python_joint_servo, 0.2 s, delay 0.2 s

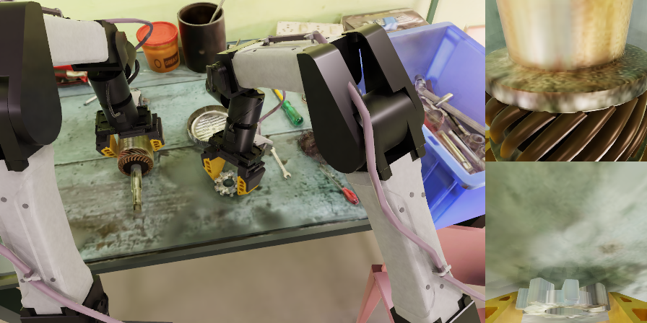R joints 35 134 104 -71 -21 68, 298 53 16, -34 20 -92, -57 -82 3, 56. L joints 3 116 83 -59 1 -11, 365 250 34, -3 0 -100, 24 -97 0, 70. Camera -79 2 561, 62 4 -79, 3 -100 -2
right.servo_j([0.606, 2.331, 1.818, -1.232, -0.365, 1.193])
right.gripper.move(0.056)
left.servo_j([0.053, 2.020, 1.442, -1.028, 0.010, -0.189])
left.gripper.move(0.070)

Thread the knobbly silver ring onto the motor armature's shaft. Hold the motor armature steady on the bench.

right.servo_j([0.723, 2.075, 1.619, -1.073, -0.192, 1.073])
right.gripper.move(0.015)
left.servo_j([0.055, 2.011, 1.434, -1.020, 0.012, -0.539])
left.gripper.move(0.029)
